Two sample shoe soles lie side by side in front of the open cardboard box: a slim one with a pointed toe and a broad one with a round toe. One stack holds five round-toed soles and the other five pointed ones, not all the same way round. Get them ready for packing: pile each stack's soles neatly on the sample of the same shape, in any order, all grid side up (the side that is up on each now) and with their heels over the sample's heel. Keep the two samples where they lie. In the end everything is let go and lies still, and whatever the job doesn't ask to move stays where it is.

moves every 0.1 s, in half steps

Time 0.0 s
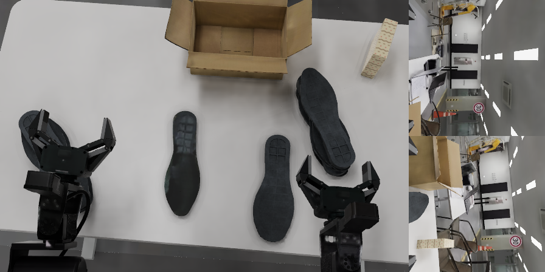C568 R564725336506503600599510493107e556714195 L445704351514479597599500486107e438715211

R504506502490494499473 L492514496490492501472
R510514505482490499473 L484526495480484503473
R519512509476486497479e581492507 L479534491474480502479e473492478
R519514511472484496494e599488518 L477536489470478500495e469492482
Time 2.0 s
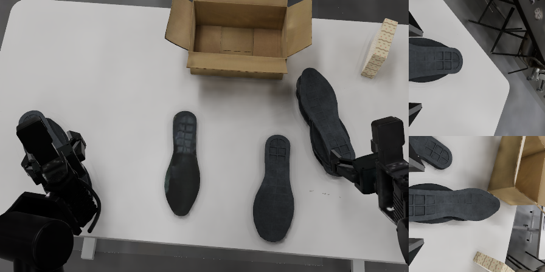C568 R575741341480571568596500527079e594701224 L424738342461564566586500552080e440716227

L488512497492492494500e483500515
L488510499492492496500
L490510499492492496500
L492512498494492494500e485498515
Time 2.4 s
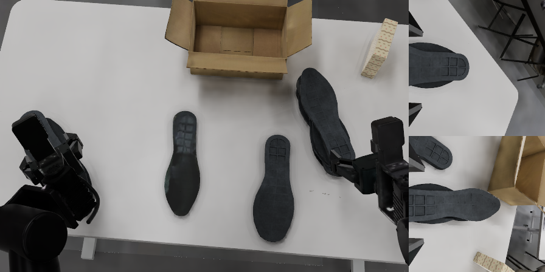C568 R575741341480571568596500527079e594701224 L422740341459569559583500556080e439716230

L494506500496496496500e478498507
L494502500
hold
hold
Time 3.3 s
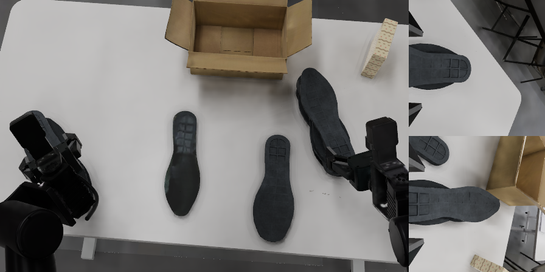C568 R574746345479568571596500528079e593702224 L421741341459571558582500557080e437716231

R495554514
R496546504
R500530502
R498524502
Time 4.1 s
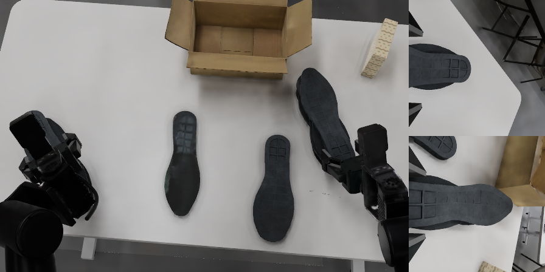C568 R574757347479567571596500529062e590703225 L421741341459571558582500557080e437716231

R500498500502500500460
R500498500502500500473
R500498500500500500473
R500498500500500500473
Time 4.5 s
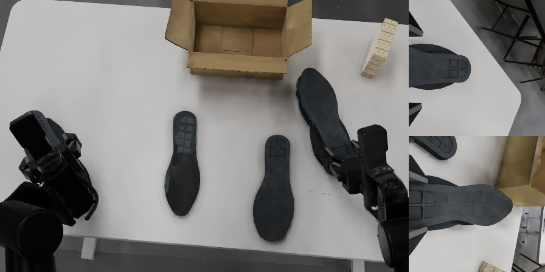C568 R574757347479567572596500529054e590703225 L421741341459571558582500557080e437716231

R500480500
R500464502
R500452504
R502448504
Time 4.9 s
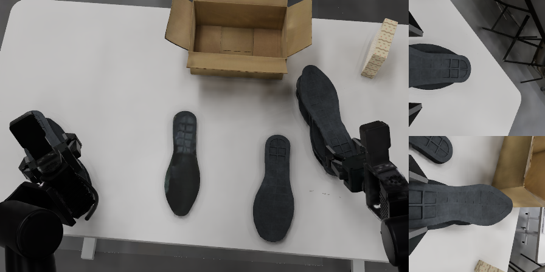C568 R573751346478567571596500529054e591703225 L421741341459571558582500557080e437716231

R502464504
R502482506
R502496502
R500496502
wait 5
R497498480 L514498497500512500500
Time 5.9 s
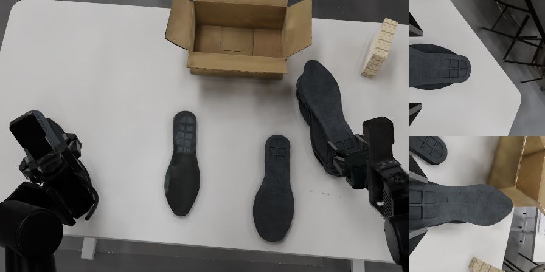C568 R573748347479566572596500529054e592702224 L422741341460571559583500556080e435716230

R494496460 L528496494500522500500
R477500447498492500490 L539496490500532500500
R463498446498482500490 L547496489500538500500e417486481
R447498453498472500490 L545496487500538502500e407480483
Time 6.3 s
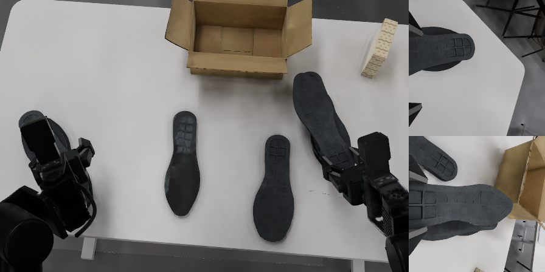C568 R568746338472566569593500537054e595702218 L430740340475571566593499536080e426715228

R440498462498466500490 L543498485500538504500
R434498470498464498490 L551496485500540500500
R434496476498462496490 L549496485500540500500
R433494480498462498490 L547496485500538502500
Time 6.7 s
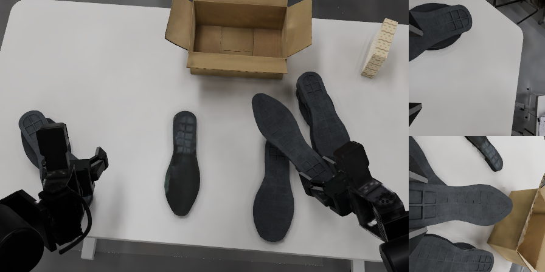C568 R555746331456568559580501560054e600698219 L439739338494570571600499509080e413711227

R435494480500462498490 L549496485498538502500
R435496480500462498490 L549496485498538500500
R435498478498462498490 L547494487500538500500
R437496480498462496490 L547494487502540502500
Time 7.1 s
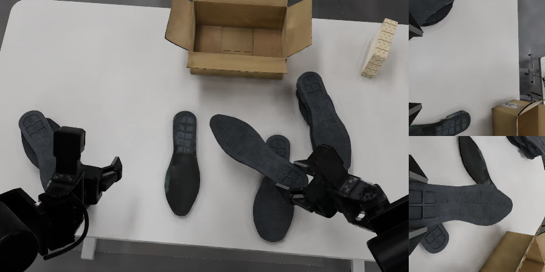C568 R541745326442569544561501579054e602695224 L449738336514570570598499481080e404706229

R437496480500462496490 L549496485500540502500
R435496480500462498490 L549496485500538500500
R435496480498462498490 L549494487500538500500
R435496482500462498490 L549494487500538500500
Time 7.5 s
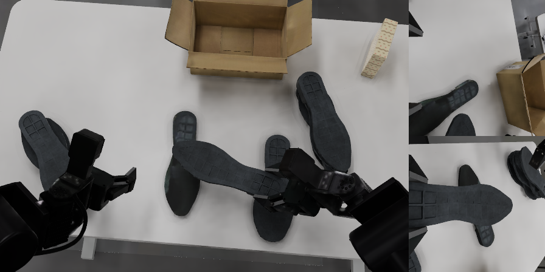C568 R529743322434570526537501593054e602693231 L459737333532571563589499455080e395699234

R433494482500462498490 L549492489502538500500
R441496481500468498490 L547494487502538502500
R447494485500470498490 L547496487500540502500
R469500492500484498490 L549494487500540500500
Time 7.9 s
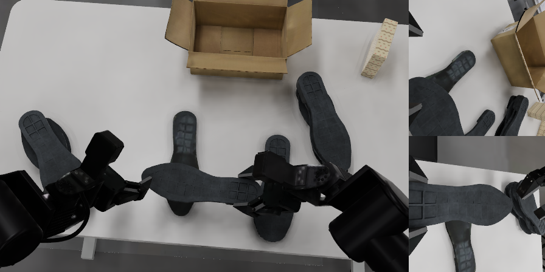C568 R518742318430571511516501599054e599692238 L469736330548570552573500432080e389692242

R488500499 L547494489500538500500
L549496487500538500500
L547494487502538500500
L547494487502538500500
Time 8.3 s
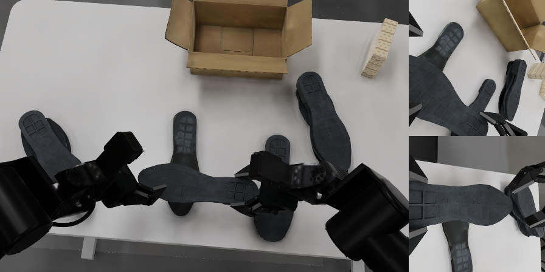C568 R517742318431571511516500599054e599692239 L478734328561570537552500415080e387687250

L547496487500538502500
L549496487500538502500
L549492487500538500500
L549494487500540500500
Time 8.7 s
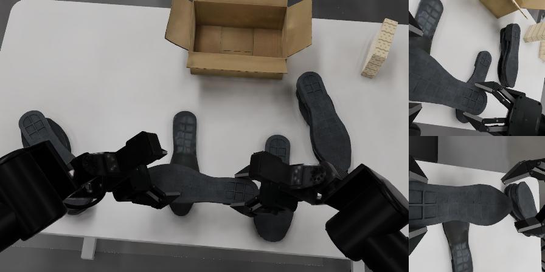C568 R517742318431571511516500599054e599692239 L488733325568571519527500404080e389685258

L547494487500538500500
L530496492500522498500
L526498494502518498500
L525500490500522500500
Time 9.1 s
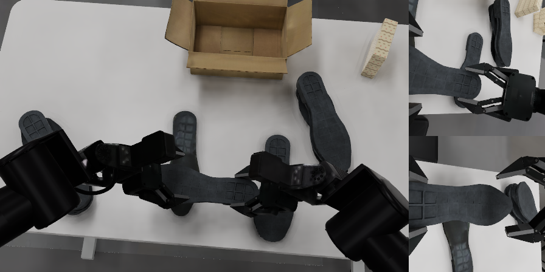C568 R517742318431571511516500599054e599692239 L494733323571570506509500400080e392684264

L529498490500522500500
L522496495500516500500
L520498495500512500500
L518498495500512500500
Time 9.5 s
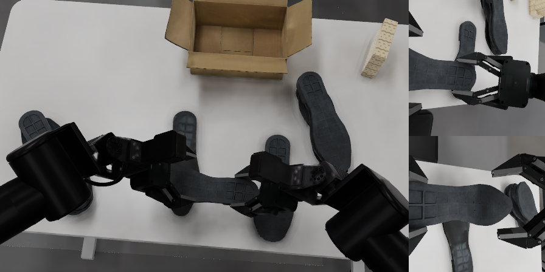C568 R517742318431571511516500599054e599692239 L497732322571571499499500400080e395684267

L518498493500514500500
L518500493500514500500
L516500495500512498500
L510500495500506498500
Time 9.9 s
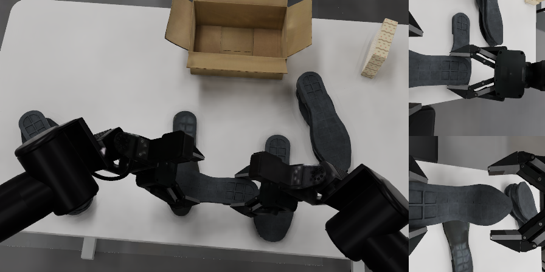C568 R517742318431571511516500599054e599692239 L500732321571570493490500400080e397684270

L504500498
L504500496
L504500496
L504500498
L502502498
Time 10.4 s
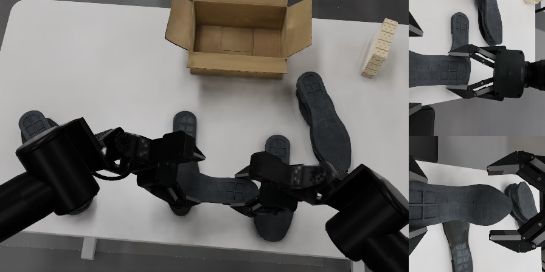C568 R517742318431571511516500599054e599692239 L501732321571570493490500401080e397684270

hold
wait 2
L512512497
L524524497
L530532494
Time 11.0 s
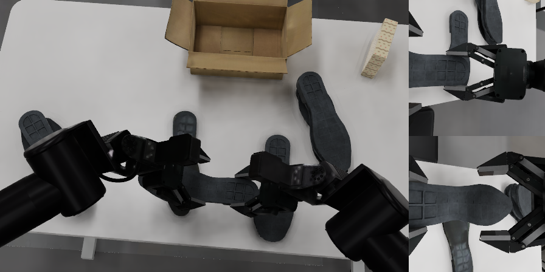C568 R517742318431571511516500599054e599692239 L503734321571570493490500401080e399686270

L528532494
L524526497
L514516497
L512512499
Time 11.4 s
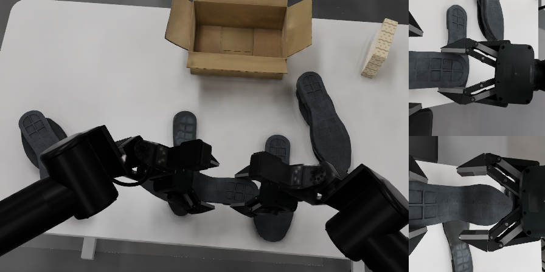C568 R517742318431571511516500599054e599692239 L508739320571570492490500401080e403689271

L512512499
L514514497
L510512497
L510510497
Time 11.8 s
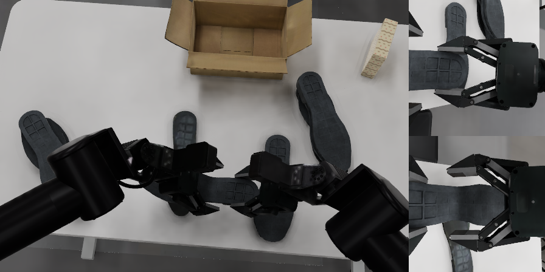C568 R517742318431571511516500599054e599692239 L510741320571570492490500401080e405690271

L510510499
L508508500
L504506500
hold
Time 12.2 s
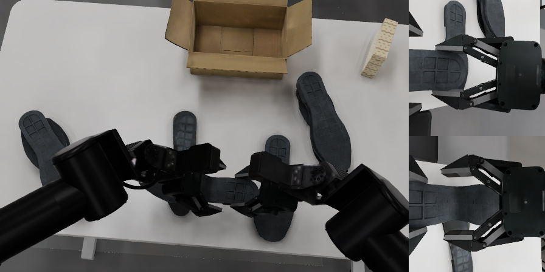C568 R517742318431571511516500599054e599692239 L511742320571570492490500401080e406691271

L500502500502502500460
L500500500502502500460
L500500500500500500460
L500500500500500500470
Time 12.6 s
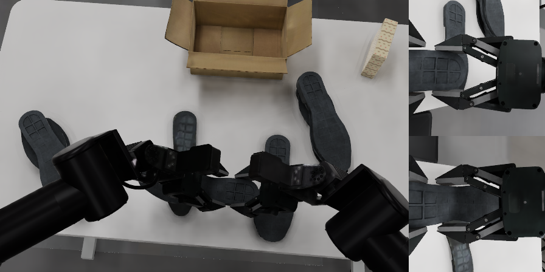C568 R517743318431571511516500599054e599692239 L511743320571570493489501401057e406691271

L500498500500500500470
L500498500500500500470
hold
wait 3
R500500502500500500526
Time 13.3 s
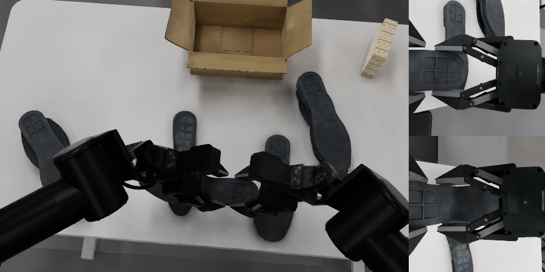C568 R517743318431571511516500599055e599692239 L511743320571570492489500401057e406691271

R500500502500500500526
R500500500500500500523
R502500500500500500507
hold
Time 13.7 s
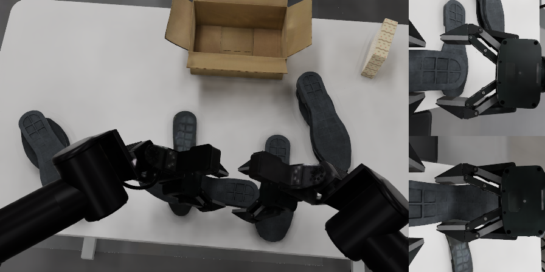C568 R517743318431571511516500599079e599692239 L511742319571570492489500401057e406691271

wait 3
R516486497 L480500505
R530470494 L460500508500496500490
R546464501500506500500 L455506521500480500490
R554466507500512500500 L463510526500468500490
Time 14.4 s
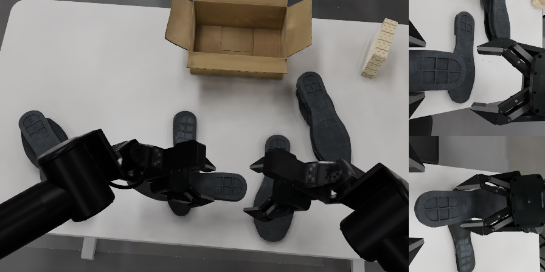C568 R524737318431571513518500598079e603690237 L505743323571570499498501400057e402690268

R561482518500522500500 L475514525498464498490
R562494526500530500500 L483514525498462498490
R560506531500536500500 L489512525498462498490
R558510535500538500500 L491510523500462498490
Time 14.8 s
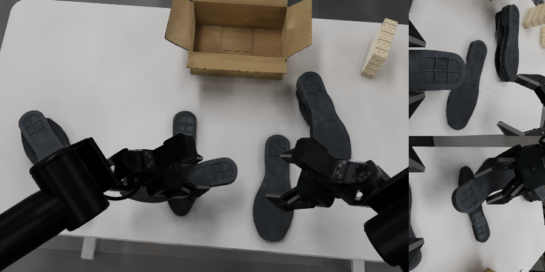C568 R536736324436571528540499592079e606689232 L501745329569570519526501403057e401693263

R556514533498538502500 L491512525500462498490
R556514535498538502500 L491512523498464498490
R556516535500538502500 L491512525498462498490
R556514535500538502500 L491512525500462498490
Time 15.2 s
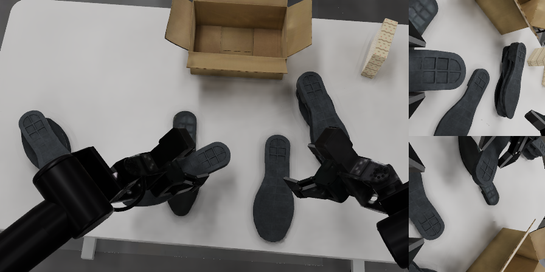C568 R548738332446571545563499578079e604692229 L498747336562569538551501414057e406700258

R556516533498538502500 L491512523498462498490
R556514535498538502500 L491512523498462498490
R554516535500540502500 L491512525500462498490e556540465
R554516537500540502500 L491514523498462498490e560540462
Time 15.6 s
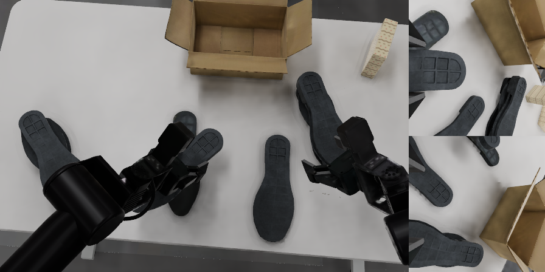C568 R560741340460571559582499557079e600696228 L496749341549569553572501431057e415707252

R554516535498538502500 L489516523498462498490
R556514535500538502500 L489514525500462498490
R550512531500534502500 L489516523498462498490
R542514526498530502500 L491516523498462498490
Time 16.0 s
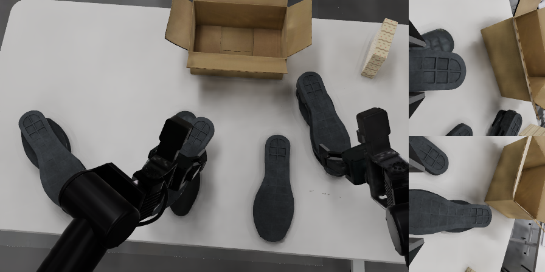C568 R570744346474570566593499537079e594700229 L494751346536568564587501450057e426712247

R523506517498518502500 L489516525500462498490
R504500508 L491516523500462498490
L489516523498462498490e544504499
L491516525498462498490e537500508
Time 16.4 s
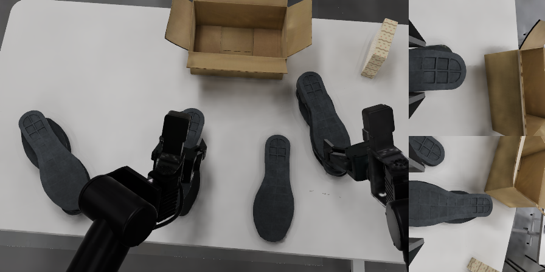C568 R573745348479571568596500529079e591701230 L491754352514568572598500480057e439714244

L490524527500464500490
L497530522500468498490
L497524512498478500490
L498522506500490500490e489496517
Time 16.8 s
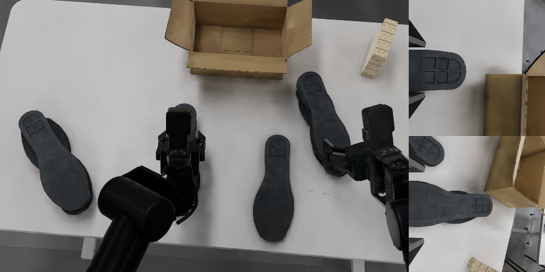C568 R573744349479571568596500529079e591701230 L490758356501568573600500499057e446714245

L498520504500494500490e469496520
L494524500
L504516500
L502514500
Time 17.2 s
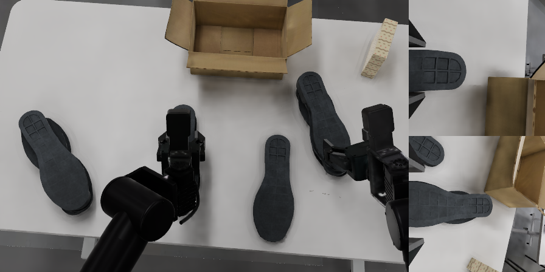C568 R573745349479571568596501529079e591701230 L489762357499568573600500501057e442714248

L502514500e475494516
L502514500e469494520
L498514500
L502510498
